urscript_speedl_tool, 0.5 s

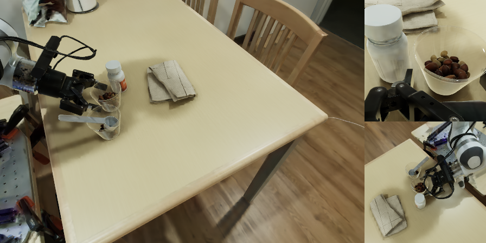R -236 464 460, 87 48 5, 6 -2 -100, 88. Camera 495, 0 78 62, 100 0 0

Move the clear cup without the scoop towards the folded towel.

speedl(in_tool([0.005, 0.000, 0.014, 0.00, 0.00, 0.00]), a=5)
rq_move(0)
